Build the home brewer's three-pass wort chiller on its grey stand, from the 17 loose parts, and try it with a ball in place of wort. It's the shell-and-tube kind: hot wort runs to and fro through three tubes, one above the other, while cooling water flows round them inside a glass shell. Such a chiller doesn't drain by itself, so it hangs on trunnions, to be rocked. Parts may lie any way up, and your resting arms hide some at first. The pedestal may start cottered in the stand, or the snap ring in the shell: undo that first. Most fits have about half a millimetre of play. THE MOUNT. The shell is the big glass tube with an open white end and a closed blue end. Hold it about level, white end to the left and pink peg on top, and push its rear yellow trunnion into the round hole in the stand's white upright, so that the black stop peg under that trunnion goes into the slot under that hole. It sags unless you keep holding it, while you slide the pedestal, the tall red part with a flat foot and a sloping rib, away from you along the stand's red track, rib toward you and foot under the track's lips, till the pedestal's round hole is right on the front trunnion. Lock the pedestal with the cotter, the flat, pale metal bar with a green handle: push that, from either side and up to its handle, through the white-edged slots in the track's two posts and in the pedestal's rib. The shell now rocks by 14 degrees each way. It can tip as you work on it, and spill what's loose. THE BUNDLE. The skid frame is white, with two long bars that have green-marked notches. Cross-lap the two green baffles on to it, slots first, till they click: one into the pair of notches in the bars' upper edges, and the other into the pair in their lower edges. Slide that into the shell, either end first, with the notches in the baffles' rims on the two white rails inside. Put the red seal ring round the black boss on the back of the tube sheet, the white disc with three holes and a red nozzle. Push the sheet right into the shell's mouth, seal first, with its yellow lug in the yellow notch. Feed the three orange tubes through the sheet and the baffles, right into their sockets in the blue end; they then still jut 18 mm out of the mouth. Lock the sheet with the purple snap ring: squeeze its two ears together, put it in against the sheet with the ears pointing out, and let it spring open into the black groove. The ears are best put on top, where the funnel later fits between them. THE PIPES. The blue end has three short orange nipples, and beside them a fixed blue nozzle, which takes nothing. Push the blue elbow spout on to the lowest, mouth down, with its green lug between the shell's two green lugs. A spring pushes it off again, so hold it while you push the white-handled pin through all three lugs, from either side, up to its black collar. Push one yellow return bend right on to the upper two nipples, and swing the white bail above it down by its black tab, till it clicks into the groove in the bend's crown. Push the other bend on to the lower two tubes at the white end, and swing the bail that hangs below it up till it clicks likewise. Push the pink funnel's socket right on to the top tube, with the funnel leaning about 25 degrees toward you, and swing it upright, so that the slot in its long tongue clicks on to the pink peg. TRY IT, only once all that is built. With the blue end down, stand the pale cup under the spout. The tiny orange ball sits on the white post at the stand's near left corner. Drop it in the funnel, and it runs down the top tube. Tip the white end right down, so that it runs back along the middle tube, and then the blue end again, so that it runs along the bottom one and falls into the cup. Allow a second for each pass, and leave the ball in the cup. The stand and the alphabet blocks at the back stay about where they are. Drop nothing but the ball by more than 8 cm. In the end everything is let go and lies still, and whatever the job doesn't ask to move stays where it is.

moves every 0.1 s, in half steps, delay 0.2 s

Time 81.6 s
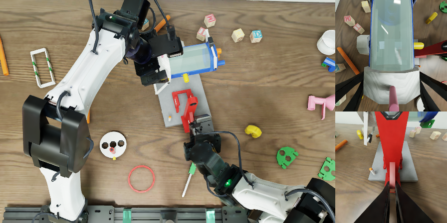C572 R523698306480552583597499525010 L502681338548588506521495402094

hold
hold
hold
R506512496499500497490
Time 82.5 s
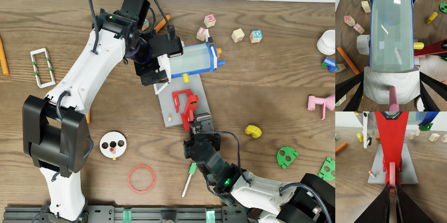C572 R524698308480550584597499523010 L502681338548588506521495402094

R495500502
R496502498
R496502498
R495502497
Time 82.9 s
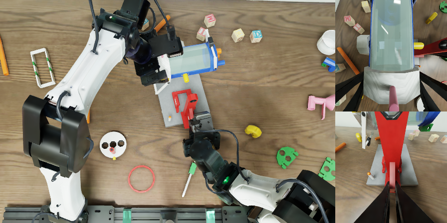C572 R523697309481550585597498523010 L502681338548588506521495402094

R495502497
R496502498
R496502498
hold
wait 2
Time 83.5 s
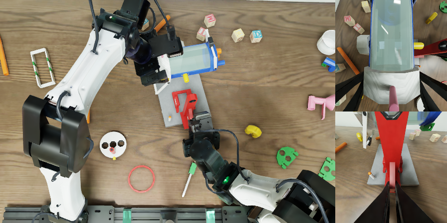C572 R523698308479550584597499524010 L502681338548588506521495402094

hold
R506500487501502503490
R512498475502506505490
R510500489501504503490
R504502506498500499490
R506506512
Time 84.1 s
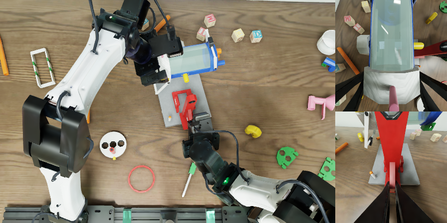C572 R522697307478549584597500525010 L502681338548588506521495402094

R501504507
hold
hold
hold
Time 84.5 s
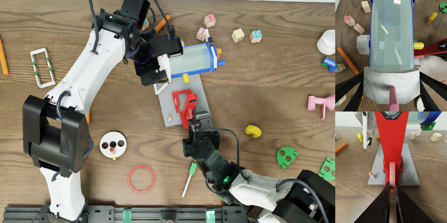C572 R522698308479550584597500525010 L502681338548588506521495402094

hold
R511504485499504497490
R523508471499508497490
R514502489500506500490
R504498511502502501490
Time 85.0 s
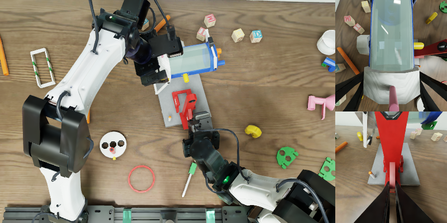C572 R522698308479551583597499525010 L502681338548588506521495402094

R503500512
R498500508
hold
hold
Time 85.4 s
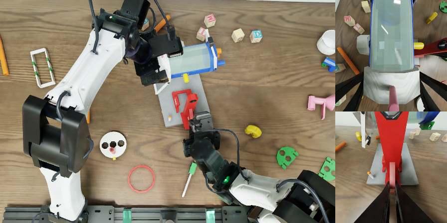C572 R523698308480551584597499524010 L502681338548588506521495402094

hold
hold
hold
hold
hold
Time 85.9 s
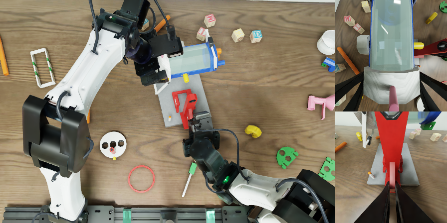C572 R523698309479550584597499524010 L502681338548588506521495402094

R498500504
R497498507
R498498510
R497498512
R498500510
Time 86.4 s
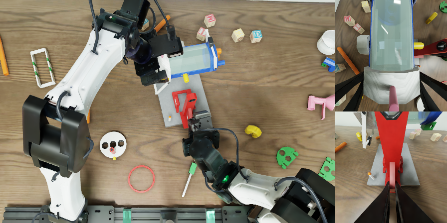C572 R522698310479550584597499524010 L502681338548588506521495402094

R495500511
R497500507
R498500504
hold
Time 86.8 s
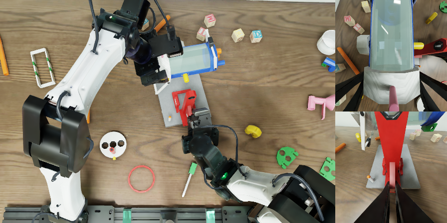C572 R522698311480550584597499524010 L502681338548588506521495402094

hold
R498500504
R498500508
R497498512
R495498515
R493498519
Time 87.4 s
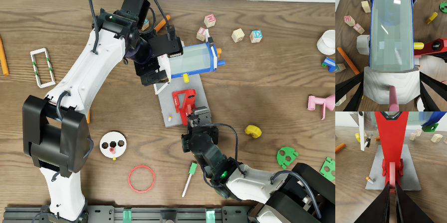C572 R522698312480550584597499524010 L502681338548588506521495402094

R494500522
R493500523
R492500523
R492500523
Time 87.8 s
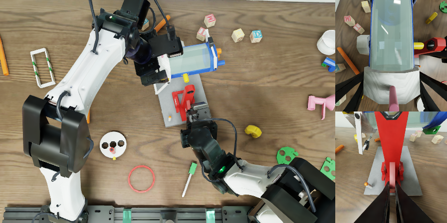C572 R521698316480551584597499524010 L502681338548588506521495402094

R492498521
R494498517
R495498515
R496498509
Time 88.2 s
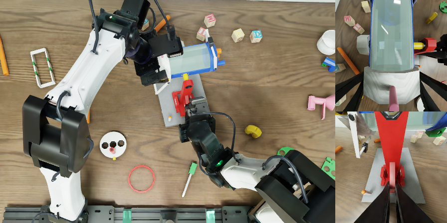C572 R520698319480551584597499524010 L502681338548588506521495402094

R497500505
R498498504
R498498504
hold
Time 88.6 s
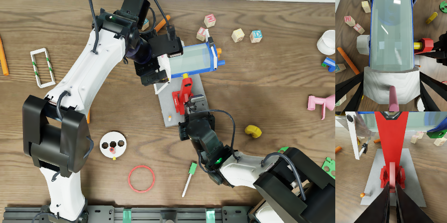C572 R520698320480550584597499524010 L502681338548588506521495402094

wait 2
R497498505
R497500507
R495498511
R497498512
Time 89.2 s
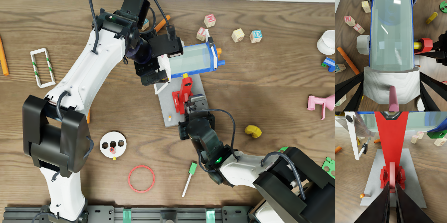C572 R520698321479550584597499524010 L502681338548588506521495402094

R496498514
R495498515
R495498515
R496498514
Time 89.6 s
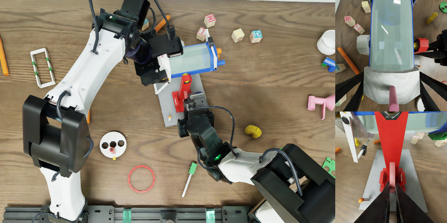C572 R519698323480551584597499524010 L502681338548588506521495402094

R497498507
R497498505
R497498505
R497498505
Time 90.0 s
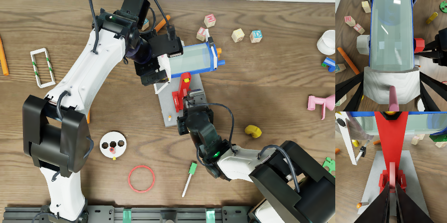C572 R519698325480551584597499524010 L502681339548588506521496402094

R496498505
R498498504
R496498503
R496498503
R496498503
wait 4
R499498502500500500514 L504500497498498508490
R499498502500500500511 L507502494497496516490
R500498500500500500508 L506498496498496519490
R509514486 L504498497497496521490
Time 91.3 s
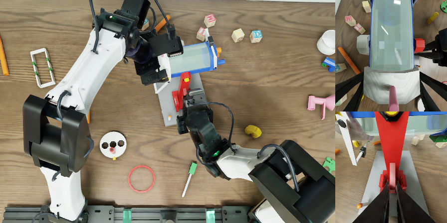C572 R518696327479549585597501524021 L502681339546589506522496403094

R510518485 L504498497498498519490
R510518485 L504498497498500519490
R510516485 L504498497499500517490
R507510490 L504498497499500517490
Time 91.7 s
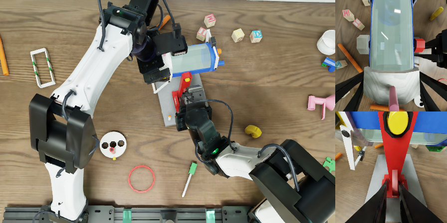C572 R518696326479549585597500524021 L502679339537593505523496403094

R504506495 L504498497499500517490
L504498497499500517490
L504498497499500515490
L504500497500500513490
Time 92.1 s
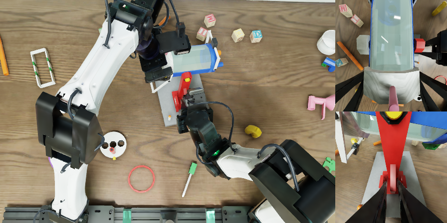C572 R519698325479550584597500524021 L502678339531595503524496403094

L501500498499502506490
L499500502499504502490
L500500500
hold
